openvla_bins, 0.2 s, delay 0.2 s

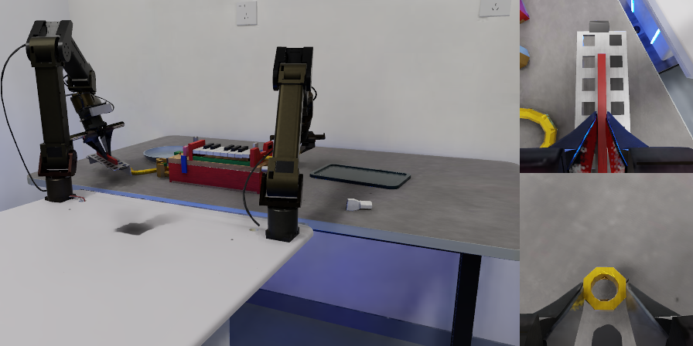R 115 -70 1510, -3 51 86, 100 -1 5, 34. L -448 -51 1363, 41 91 -2, -75 32 -58, 7. Camera 371, -1 -97 -26

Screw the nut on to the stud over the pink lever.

124 116 94 132 133 125 0 139 100 120 152 128 115 0
